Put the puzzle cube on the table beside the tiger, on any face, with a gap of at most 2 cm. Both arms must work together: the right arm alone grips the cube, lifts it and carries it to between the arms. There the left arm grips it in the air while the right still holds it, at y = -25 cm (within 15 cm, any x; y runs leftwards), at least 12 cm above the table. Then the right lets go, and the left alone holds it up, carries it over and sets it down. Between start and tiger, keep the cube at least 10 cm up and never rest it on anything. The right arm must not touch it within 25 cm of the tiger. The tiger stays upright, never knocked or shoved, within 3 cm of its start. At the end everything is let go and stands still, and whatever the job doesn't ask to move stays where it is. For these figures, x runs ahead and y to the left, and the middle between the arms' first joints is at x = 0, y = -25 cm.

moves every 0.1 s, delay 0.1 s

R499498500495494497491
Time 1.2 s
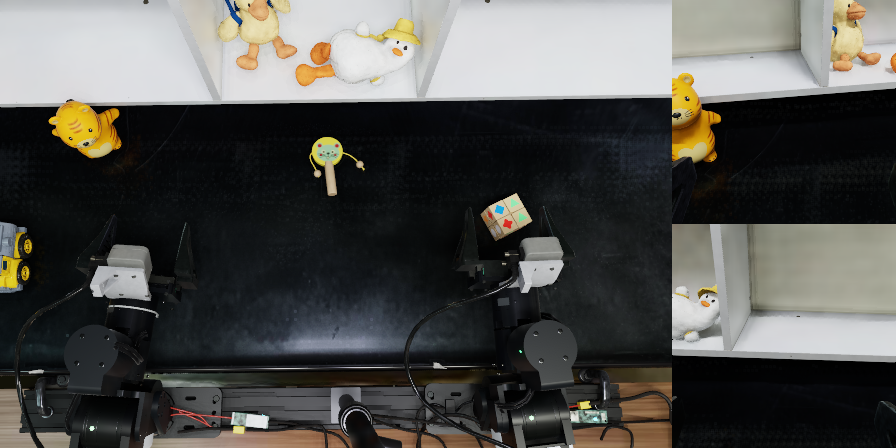C576 R561679300497501600600497503092 L445685295509507599599505491092

R499497500490489495491
R503493500483486493500
R503486500481484492500
R507490502476484490500
R512494505473485488500
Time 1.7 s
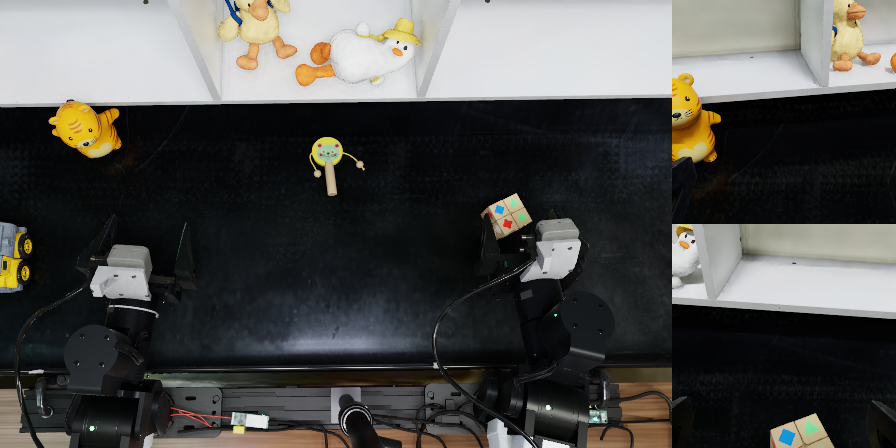C576 R567685299494531595600495508084 L445685295509507599599505491092

R512497507472484486500
R512498509472484484500
R512500509472484484500
R516503510471486483500
R516506510470487483500
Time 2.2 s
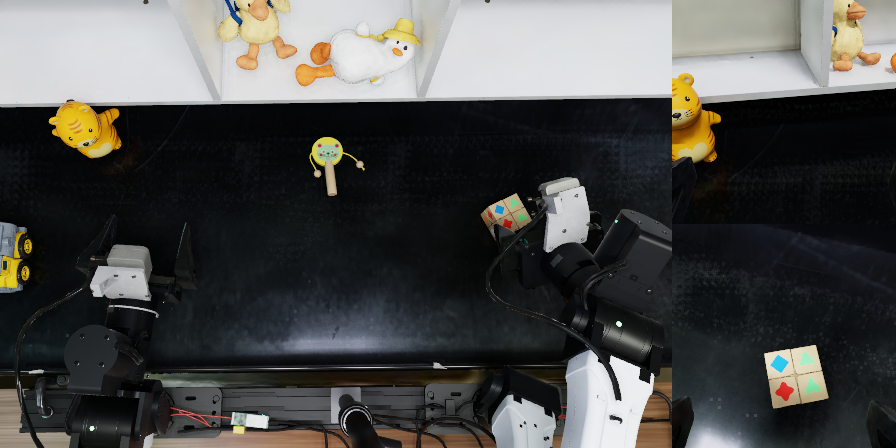C576 R571691298484575564596496528084 L445685295509507599599505491092

R516508511470487484500
R513512514475489488500
R509515517481491492500
R505518511489495495500
R504519506495498496500
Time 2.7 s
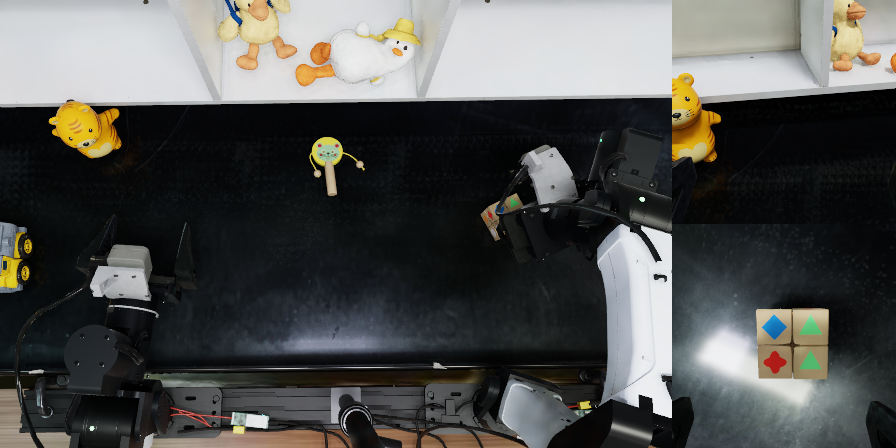C576 R574699300485596525590503543084 L445685295509507599599505491092

R503510505500499497500
R501508501
R500506499
R500504501
R500504501
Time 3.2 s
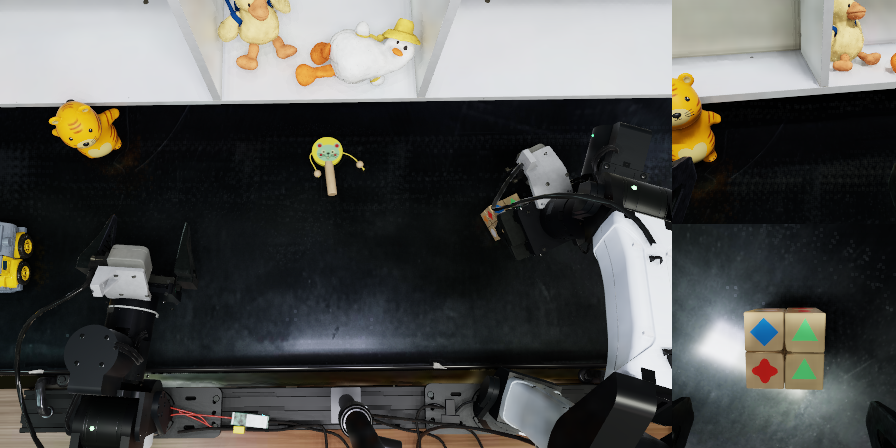C576 R575703301487597522590502544084 L445685295509507599599505491092

R500504501
R500503500
R500502500
hold
hold
